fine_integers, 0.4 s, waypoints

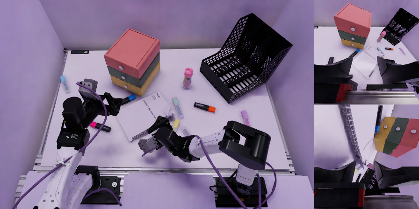R 261 26 61, 70 50 -51, 42 29 86, 61. L 290 220 237, 89 -41 -19, -35 -89 28, 82. Camera -171 25 972, 50 2 -86, 1 -100 -1
26057,2633,6123,10993,21297,12141,6084,28986,22008,23744,21257,-1517,16401,8240

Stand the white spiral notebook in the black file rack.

28040,4848,4923,10803,21372,12270,5978,28987,22009,23751,21255,-1519,16404,8240
